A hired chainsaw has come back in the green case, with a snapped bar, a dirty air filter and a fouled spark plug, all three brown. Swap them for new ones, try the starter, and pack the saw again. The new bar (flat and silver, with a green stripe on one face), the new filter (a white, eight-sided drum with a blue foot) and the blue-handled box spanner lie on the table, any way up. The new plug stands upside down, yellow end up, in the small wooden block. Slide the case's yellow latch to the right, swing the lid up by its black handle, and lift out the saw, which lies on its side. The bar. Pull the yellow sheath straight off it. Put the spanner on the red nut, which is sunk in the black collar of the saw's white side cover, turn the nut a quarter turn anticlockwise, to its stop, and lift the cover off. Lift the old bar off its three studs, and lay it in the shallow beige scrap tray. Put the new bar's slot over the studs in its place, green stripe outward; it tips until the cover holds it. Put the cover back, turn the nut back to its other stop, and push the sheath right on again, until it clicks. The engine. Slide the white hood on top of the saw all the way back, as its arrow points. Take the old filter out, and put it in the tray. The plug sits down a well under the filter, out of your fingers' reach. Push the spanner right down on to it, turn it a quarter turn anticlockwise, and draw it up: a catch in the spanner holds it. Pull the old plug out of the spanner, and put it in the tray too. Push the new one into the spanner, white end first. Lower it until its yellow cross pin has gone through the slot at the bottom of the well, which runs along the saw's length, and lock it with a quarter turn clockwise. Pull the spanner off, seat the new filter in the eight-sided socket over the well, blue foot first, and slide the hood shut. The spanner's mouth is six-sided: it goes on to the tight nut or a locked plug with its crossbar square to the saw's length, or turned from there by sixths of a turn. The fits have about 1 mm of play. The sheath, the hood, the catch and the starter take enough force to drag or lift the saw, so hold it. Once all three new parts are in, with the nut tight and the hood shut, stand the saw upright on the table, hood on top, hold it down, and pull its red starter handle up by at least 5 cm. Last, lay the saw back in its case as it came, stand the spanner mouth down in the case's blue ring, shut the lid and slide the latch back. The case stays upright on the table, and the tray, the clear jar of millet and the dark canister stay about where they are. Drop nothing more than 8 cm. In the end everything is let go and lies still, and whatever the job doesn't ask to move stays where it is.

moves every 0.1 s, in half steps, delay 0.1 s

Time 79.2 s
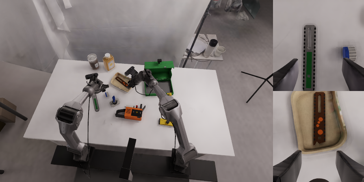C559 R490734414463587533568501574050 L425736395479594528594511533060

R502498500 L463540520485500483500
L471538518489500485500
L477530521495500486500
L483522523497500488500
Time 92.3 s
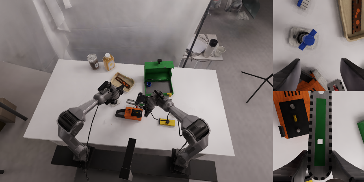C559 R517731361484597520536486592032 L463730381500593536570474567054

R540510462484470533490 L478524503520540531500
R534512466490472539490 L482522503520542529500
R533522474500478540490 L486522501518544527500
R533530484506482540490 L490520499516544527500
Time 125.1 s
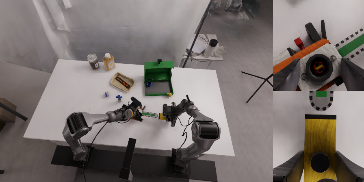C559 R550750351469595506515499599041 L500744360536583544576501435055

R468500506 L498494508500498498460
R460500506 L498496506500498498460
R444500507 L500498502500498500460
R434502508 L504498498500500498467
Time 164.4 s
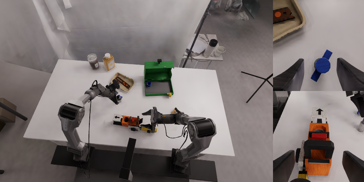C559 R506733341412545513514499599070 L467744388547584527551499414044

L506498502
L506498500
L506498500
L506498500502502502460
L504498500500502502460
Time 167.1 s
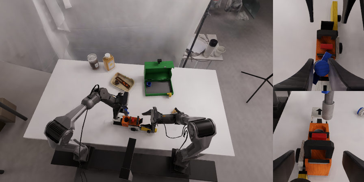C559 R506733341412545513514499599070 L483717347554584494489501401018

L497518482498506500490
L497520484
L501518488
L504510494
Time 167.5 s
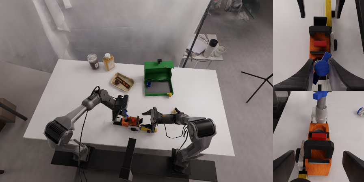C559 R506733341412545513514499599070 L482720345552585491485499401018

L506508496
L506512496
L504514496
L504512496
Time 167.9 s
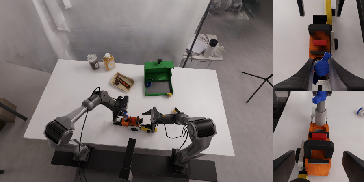C559 R506733341412545513514499599070 L482722345552585492485500401018

L504508496
L504504496
L504504496
L504504496
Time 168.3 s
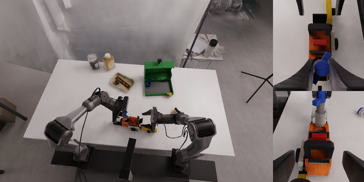C559 R506733341412545513514499599070 L482723344552585492485500401018

L504504496
L504502498
hold
hold
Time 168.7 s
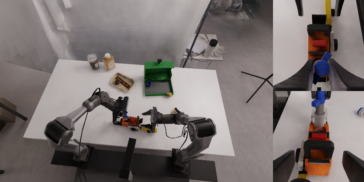C559 R506733341412545513514499599070 L482723344553584491485500401018

hold
hold
R486506501 L502506500500502502490
R472512502 L502512500
R474512501 L502510500
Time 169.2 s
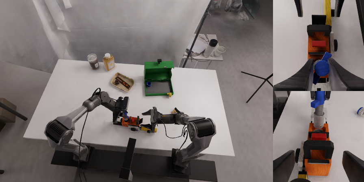C559 R505734341411545513515500599070 L482724344553584491484499401018

R476512503 L500506500
R476512505
R476512503500502498500
R480510503
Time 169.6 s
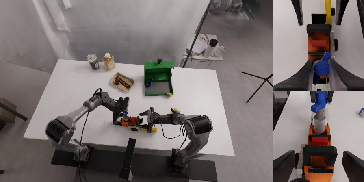C559 R501736341412545513515501599070 L483724344553584491484499401018

R482508503
R482508505
R482510503
R484508503
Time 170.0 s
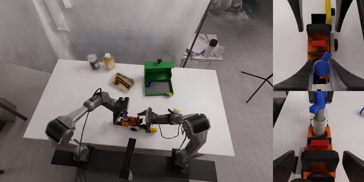C559 R499737342412545514516501599070 L483724344553584491484499401018

R488506501
R494504500
R496504500
hold
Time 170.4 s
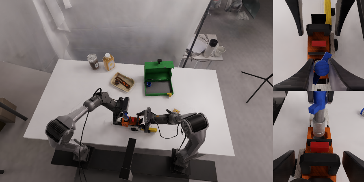C559 R497737342412545514516501599070 L483724344553584491484499401018

hold
hold
R498502500502500498460
R500500500502500498460
R500500500500500500460
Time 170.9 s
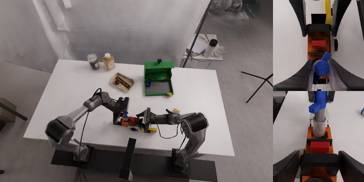C559 R497738342412545514516500599054 L483724344553584491484499401018

R500500500500500500460
R500500500500500500460
R500500500500500500460
hold
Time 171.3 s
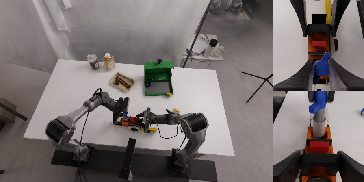C559 R497738342412545514516500599052 L483724344553584491484499401018

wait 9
L500510500
L498520502
L498528502
L500530504
L500532504
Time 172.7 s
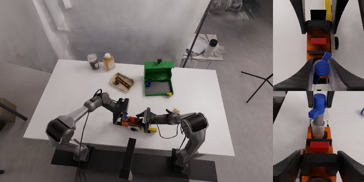C559 R497738342412545514516500599052 L482728344552585491483500401018

L500534504
L500536504
L500536502
L500532502
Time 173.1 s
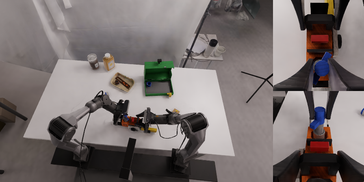C559 R497738342412545514516500599052 L482734344552585491483500401018

L500528502
L500524502
L500520502
L502514502
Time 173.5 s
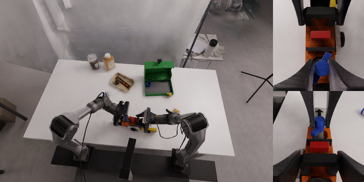C559 R497738342412545514516500599052 L482737344553585491483500401018

L500510502
L500510500498492502490
L500510502498486500490
L500508502498478500490
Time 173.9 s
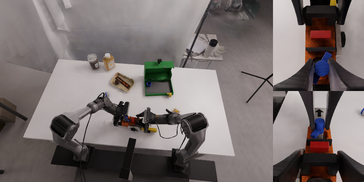C559 R497738342412545514516500599052 L482739344553585492484501401018

L500504502498476500490
L500504502498468500490
L500504502498464500490
L500502504498456498490
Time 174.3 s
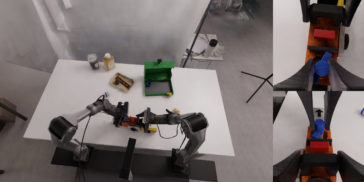C559 R497738342412545514516500599052 L482739344553585499497500400019

L500502504498454498490
L500502504498452498490
L500502502498452500490
L500502502498452500490
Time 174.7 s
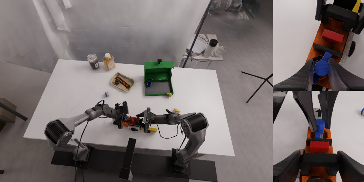C559 R497738342412545514516500599052 L482739345552584512522500403019

L500502502498452498490
L500502502498450498490
L500502502498450498490
L500502502498450498490
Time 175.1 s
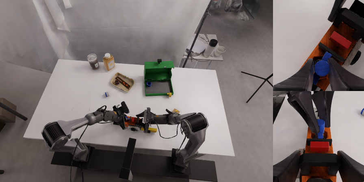C559 R497738342412545514516500599052 L482739345547585525547500412019

L500502500498452498490
L500504500498452498490
L498504500498450498490
L498504500498450498490
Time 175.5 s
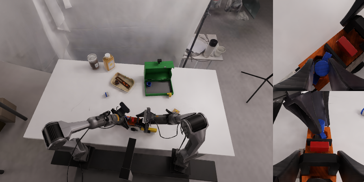C559 R497738342412545514516500599052 L482739345537585538571501430019

L496504502498450498490
L496504502498450500490
L496504502498448500490
L496504502498448500490
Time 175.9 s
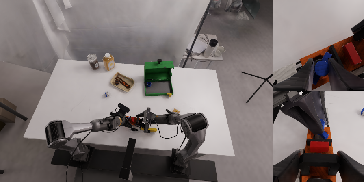C559 R497738342412545514516500599052 L482739346528584546585501448019

L496504502498448500490
L496504502498450500490
L496502502498450500490
L498502500498452500490
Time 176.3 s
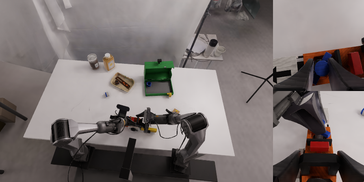C559 R497738342412545514516500599052 L481739346514585552596500473019

L498502500500452500490
L498502500500460500490
L498502500500470500490
L498502500498482500490
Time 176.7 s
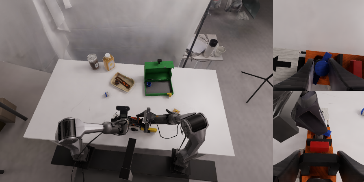C559 R497738342412545514516500599052 L481739346502584554600501496019

L500502502498490500490
R500504500 L500502502500494500490
R500510500
R500508500 L500492502
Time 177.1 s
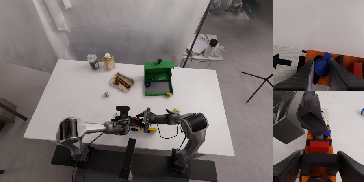C559 R497738342412545514516501599052 L481739346500584554600501500019

R500508500 L500482500500500500490
R502508498 L500474502
R502508500 L502466502500504498490
R502508500 L502460502500512498490
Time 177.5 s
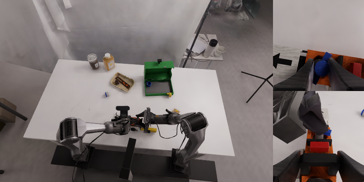C559 R497738342412544514516500599052 L481738346498585553600502500019

R502508500 L502458504502518498490
R502508500 L502458504502530498490
R504508500 L504460504502540498490
R504508500 L504462502502548498490
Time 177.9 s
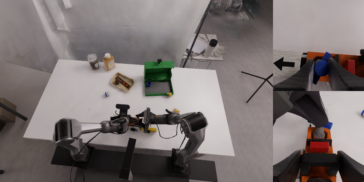C559 R496738342411544514516500599052 L481732346505585552599502487019

R502508500 L504466502502550498490
R502506498 L504466502504552498490
R504506500 L504464500504552496490
R504506500 L502464502504552498490
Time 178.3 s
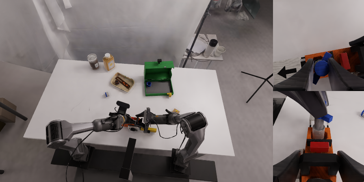C559 R496738342411544514516500599052 L481728345520586548592501460019

R502506498 L502462504504552498490
R502506498 L502464504504550498490
R502504498 L504466502506546498490
L504470502506536496490
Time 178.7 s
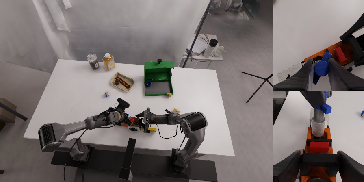C559 R496738342411544514516500599052 L481724345531587539578501437019

L504470504506532496490
L504468506506530494490
L506466508506530494490
L508464508508528494490
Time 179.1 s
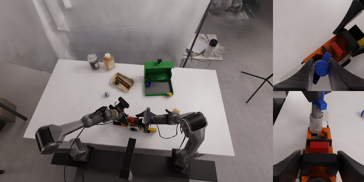C559 R496738342411544514516500599052 L481723344536587533568500426019

L506464508508524494490
L502470508506514496490
L500476508506508496490
L500480508506502496490
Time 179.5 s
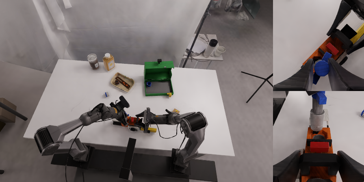C559 R496738342411544514516500599052 L482720344541586529558499418019

L500482508506500496490
L500480508506500496490
L500480508506500496490
L500484508506500496490
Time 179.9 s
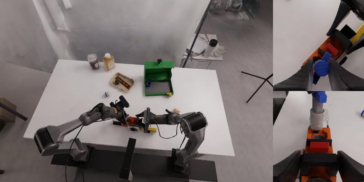C559 R496738342411544514516500599052 L482720344542586529558499418019

L500490506
L502494504
L502498502
L502498502
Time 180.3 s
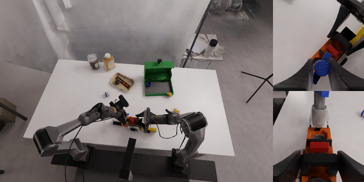C559 R496738342411544514516500599052 L482718345543585530558500419019

hold
hold
hold
hold
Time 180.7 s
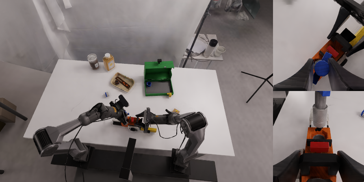C559 R496738342411544514516500599052 L482718345543585531558500419019

hold
R502504498500500498519 L500482500
R502502498500500498519 L500464502498498500490
R500502498500500500516 L507454510487490491490
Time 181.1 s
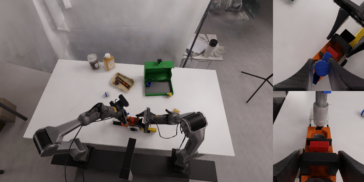C559 R497739342413546515516499599061 L482716345544584531558500418019

R494484496498500508500 L509458516479484481490
R492480498499500510500 L513462521473480473490
R492482496498500508500 L519466523470480470490
R494486498 L522462529470480468490
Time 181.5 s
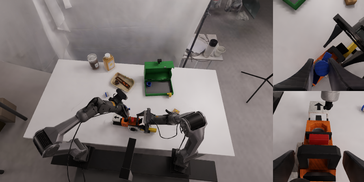C559 R497740342413547515516499599070 L484707350552580529566484426019

R498490500 L522458533470480466490
R524478499 L520454535474482463490
R552464497502502502500 L518452537478484465490
R554468495 L516464527482488473490
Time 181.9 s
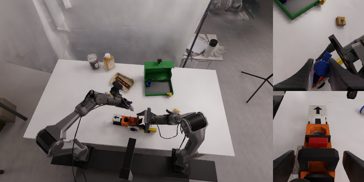C559 R500737343412545516518500598070 L487699357564572527568462438019

R552462505510510501500 L512460531484490471490
R553452519520520501500 L510452538484488467490
R554442533526530501500 L508454534486490471490
R554440541528532500500 L509462526489492477490
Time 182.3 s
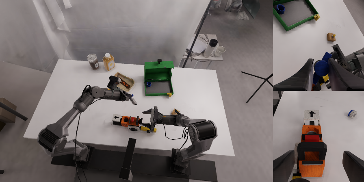C559 R508729344413541527526492596070 L488691364573562529566447446019

R555444545528536500460 L509482512491498486490
R554444543528536500460 L506496502494502492490
R552442539528536502475 L506504498494504496490
R550438537528536504494 L506504496494504498490
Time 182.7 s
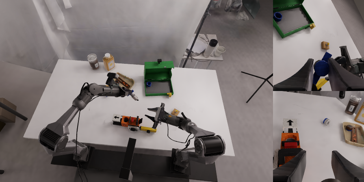C559 R515720349418535546541480589034 L488688366576558530564443448019

R540434532527534511500 L506506496494502498490
R530428530527532515500 L506506496494502498490
R503438526521520517500 L504504496
R479452521515510519500 L502502496
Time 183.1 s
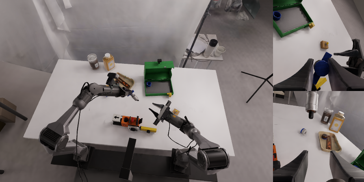C559 R520708354426520564558472576031 L489688366576558529563442449019

R461474512507500514500
R454488509501494510500
R458498508498492508500
R464496508500492506500
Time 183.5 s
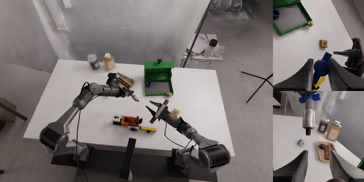C559 R514705355424513564560476576031 L489688365576558528563441449019

R468496508502494504500
R474494509
R478494509502496502500
R480496509
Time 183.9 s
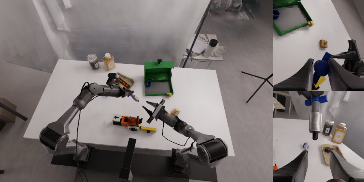C559 R510705355422511562559478578031 L489688365576558528563441449019

R478496507502496502500
R478496507502494502500
R482494507
R488494507
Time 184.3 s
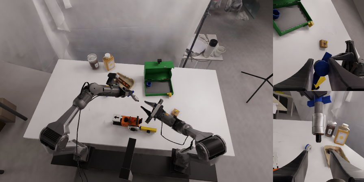C559 R508706355421511560557479579031 L489688365576558528563441449019

R490494507
R492496506
R494496506
R494494506
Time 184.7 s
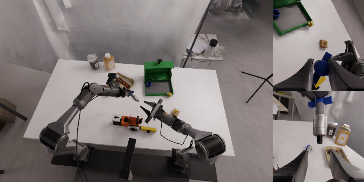C559 R507706355420510560557480580031 L489688365576558528563441449019

R496496504
R498498502
hold
hold
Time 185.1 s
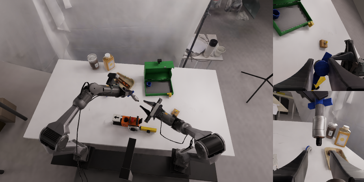C559 R507705356420510559557479580031 L489688365576558528563441449019

hold
R488500507
R479502515498502500500
R473502520
R473504523
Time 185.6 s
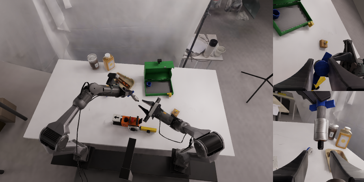C559 R504705357420509559556478580031 L489688365576558528563441449019

R475506523
R477506521
R487504515
R496504508
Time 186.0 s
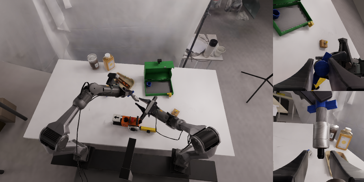C559 R499705360420509559557479580031 L489688365576558528563441449019

R500504504
R502506502
R502504502
R502504502
R502504502496502498469
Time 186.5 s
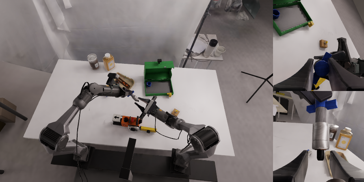C559 R499705361420510560557479580031 L489688365576558528563441449019

R500502500498502500469
R500500500498502500485
R500498498500500500492
R502498498500500500492
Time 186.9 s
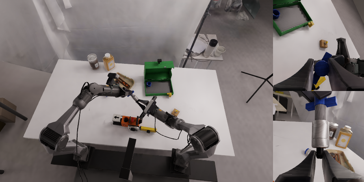C559 R499706361421511560558480579009 L489688366576558528563441449019

R502498498500500500492
R512510497
R522522497
R538544490500502498492
R551566487
R547564489496506496492 L496502504
